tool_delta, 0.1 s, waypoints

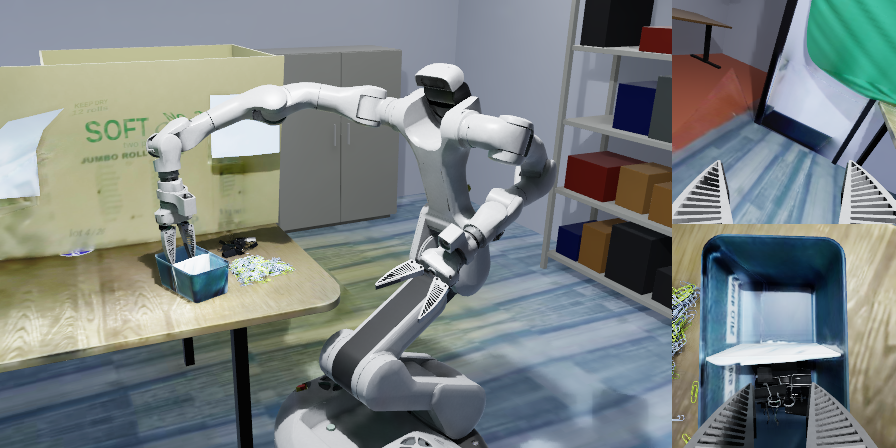R -451 735 1712, 8 99 -8, -70 0 -71, 54. L 144 660 1297, -73 38 -57, -68 -30 67, 119. Base. Camera 816, 0 34 94, 100 0 0

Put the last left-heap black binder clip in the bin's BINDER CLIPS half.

R499500489500500501502 L500500500 B500500500
